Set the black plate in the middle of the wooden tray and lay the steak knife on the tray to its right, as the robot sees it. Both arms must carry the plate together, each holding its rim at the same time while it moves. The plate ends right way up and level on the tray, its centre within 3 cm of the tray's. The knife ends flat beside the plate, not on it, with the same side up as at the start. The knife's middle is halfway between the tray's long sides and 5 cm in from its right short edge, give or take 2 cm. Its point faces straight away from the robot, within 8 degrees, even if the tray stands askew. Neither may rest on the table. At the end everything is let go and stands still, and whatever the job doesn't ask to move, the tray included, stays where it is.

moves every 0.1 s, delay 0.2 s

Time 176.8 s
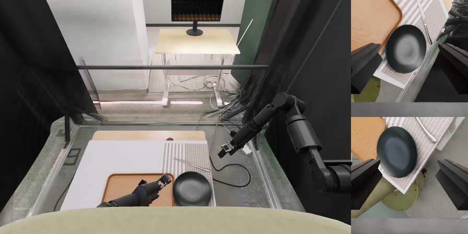C548 R554681348455587478575550543066e601611296 L493680308538580546557441557067e432634208 E500547

R491492498496497501500 L517495489498498496500
R496497499 L508497495e495504505
L502499498e492506508
hold
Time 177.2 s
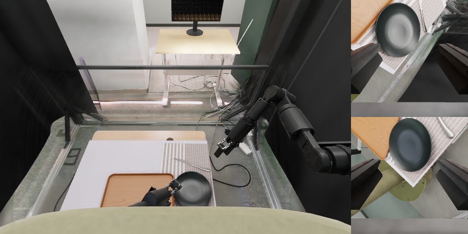C548 R551679346455585471572553544066e598604302 L499678303541580545552439560067e432634207 E500547

hold
R500506500e500507500 L499507500e501507501
R500513500e500514500 L499514500e500514502
R500518500e500518500 L500518500e500518502
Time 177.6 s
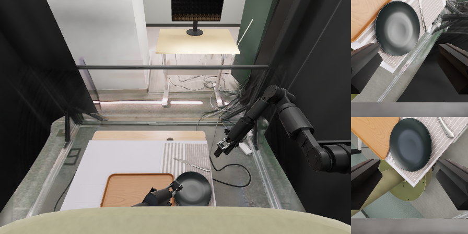C548 R551678347455585471572553544066e597604302 L499678304541580545553439559067e430636208 E500547

R500518500e500518500 L500518500e500518502
R500518500e500518500 L500518500e500518502
R500518500e500518500 L500518500e500518502
R500518500e500518500 L500518500e500518502
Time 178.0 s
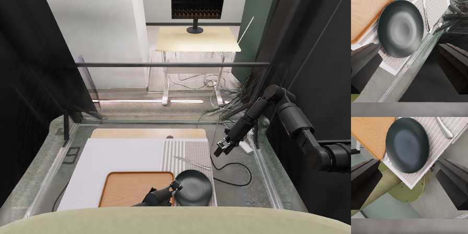C548 R551678347455585471572553544066e597603302 L499678304541580545553440559067e430635208 E500547

R500518500e500517500 L500518500e500518502
R500518500e500517500 L500518500e500518502
R500518500e500518500 L500518500e501517501
R500518500e500518500 L500518500e501518501
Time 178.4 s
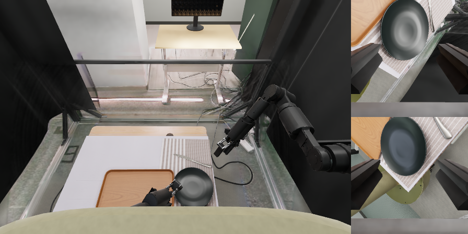C548 R551678347455585471572553544066e597603302 L499679304541580545553440560067e430635208 E500547

R500518500e500518500 L500518500e500518502
R500518500e500518500 L500518500e500518502
R500518500e500518500 L500518500e501517501
R500518500e500517500 L500518500e501517501
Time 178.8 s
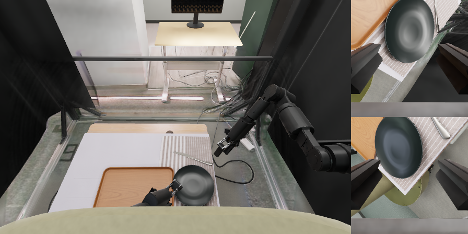C548 R551678347455585471572553544066e597603302 L499679304541580545553440560067e430635208 E500547

R500518500e500517500 L500518500e500518502
R500517500e500518500 L500518500e500518502
R500518500e500518500 L500518500e501518501
R500518500e500518500 L500518500e501518501
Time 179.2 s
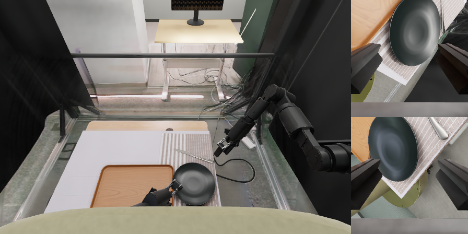C548 R551678347455585471572553544066e597603302 L499679304541580545553440560067e430635208 E500547

R500518500e500518500 L500518500e500518502
R500518500e500517500 L500517500e500518502
R500512500e500511500 L500511500e500511501
R500506500e500506500 L500506500e501506501
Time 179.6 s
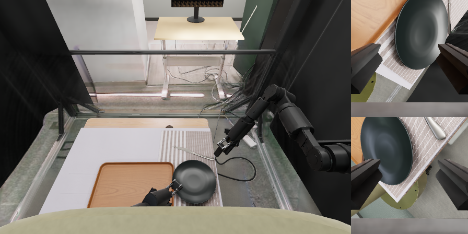C548 R551678347455585471572553544066e597602302 L499679304541580545553440560067e430634208 E500547

R500502500e500503500 L500503500e501503501
R500502500e500504500 L500503500e501504501
R500503500e500505500 L500503500e502505502
R500503500e501506500 L500503499e502506502
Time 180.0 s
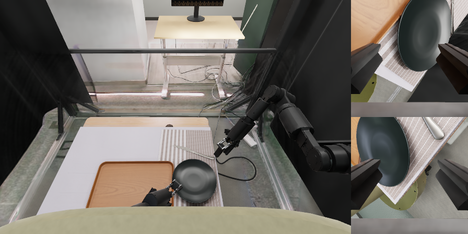C548 R551679347455585471572553544066e597604302 L499679304540580545553440560067e430636208 E500547

R500503500e501504500 L500504499e501505501
R500503500e500503500 L500503500e501503501
R500503500e500504500 L500503500e502504502
R500503500e501505500 L500503500e502505502
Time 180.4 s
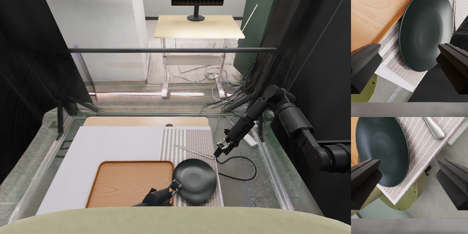C548 R551679347455585471572553544066e597604302 L499679304541580545553440560067e430636208 E500547

R500503500e501506500 L500502500e503506502
R500503500e500504500 L500503500e501504502
R500503500e500503500 L500503500e501503501
R500503500e500504500 L500503500e501504501
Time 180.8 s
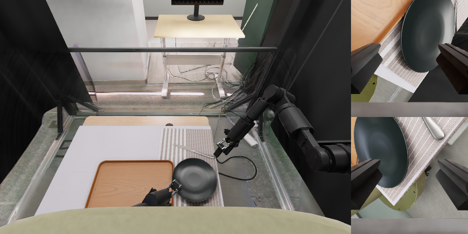C548 R551679347455585471572553544066e597604302 L499679303541580545553440560067e430635208 E500547

R500503500e501504500 L500503500e502505502
R500503500e501505500 L500503500e502505502
R500502500e501506500 L500503500e503506502
R500503500e501505500 L500504500e502505501
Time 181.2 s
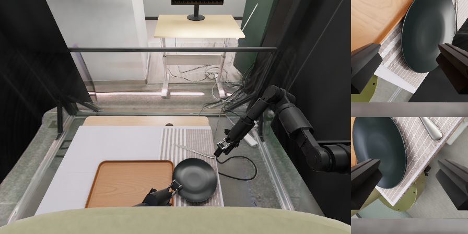C548 R550679347455585471572553544066e597603302 L499679303540580545553440560067e430635208 E500547

Re500502500 Le501503501
Re500502500 Le501503502
Re501502500 Le502502502
Re501502500 Le502502501
Re500502500 Le502502502
hold
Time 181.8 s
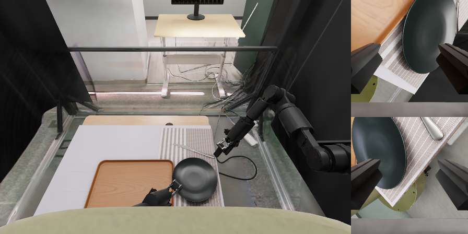C548 R550679347455585471572553544066e597604302 L499679304541580545553440560067e430635208 E500547

hold
hold
hold
R498503498500500500482 L501502501500500500481
R496505496500500500482 L502505501500500500481
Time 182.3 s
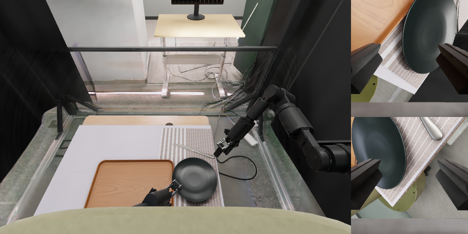C548 R551679347455585471572553544066e597604302 L499679304541580545553440560067e429636209 E500547

R492511492500499500472 L504510502500500501472e487509515
R489515490500499500488 L505513504500501501489e484511519
R488517488500500500488 L506515506500502501488
R487518488 L507516505
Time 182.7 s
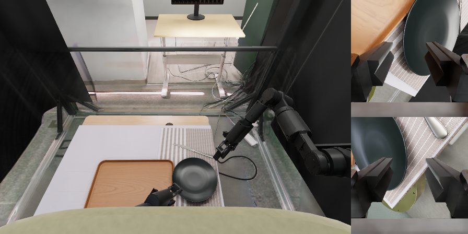C548 R547684343455585471572553545032e596608299 L501684305540580544554440559031e427638213 E500547

R488517489 L506515505e491505511
R490515491 L506514506e490506514
R493513494 L505512507
R494512496 L505510506
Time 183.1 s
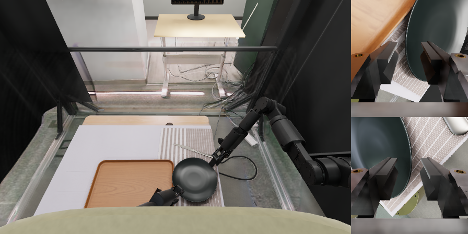C548 R543690340455585471572553545029e594612296 L503690307540580544554441560029e424639217 E500547

R496508497 L504507504
R497505498 L502504503e493503508
R499503499 L501502501e492503507
hold
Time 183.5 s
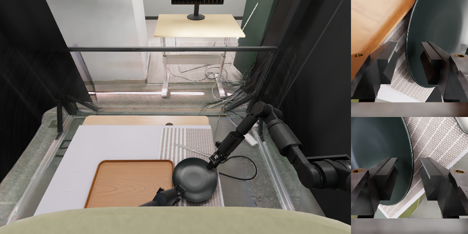C548 R541693339455585471572553544029e593613295 L505692309540580544553441560029e423640219 E500547

hold
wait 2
R499501500500500500494 L500502500501500499494
R499503500500500500494 L500504500501499499494
R500504501500500500489 L500505500500499500489
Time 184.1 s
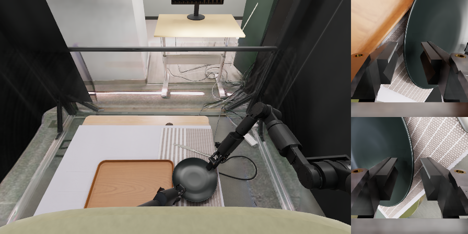C548 R541693339455585471572553544026e592613295 L505693309541580545553439559025e422640221 E500547

R500503501500500500489 L500505500500500500489
R500502501500500500489 L500503500500500500489e495502503
R500501500500500500492 L500501500500500500492e496502504
R500501500500500500493 L499501500500500500494
